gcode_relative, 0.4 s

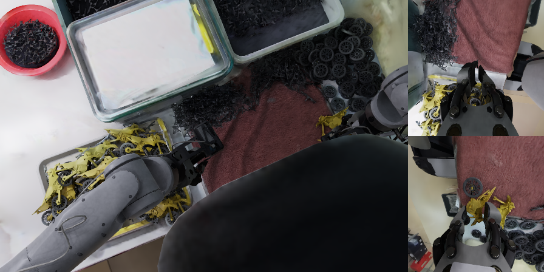R 171 -340 46, -18 32 -93, 98 7 -17, 39. L 258 9 96, 4 -55 -83, -98 -18 7, 1. Camera 194 29 944, 14 -6 -99, -37 -93 0

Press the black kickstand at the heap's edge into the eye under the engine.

T1 G91 G1 X10.7 Y57.9 Z-0.8 A-0.5 B0.3 C-16.1 S32.4
T2 G91 G1 X0.0 Y0.0 Z0.0 A0.0 B0.0 C0.0 S0.0
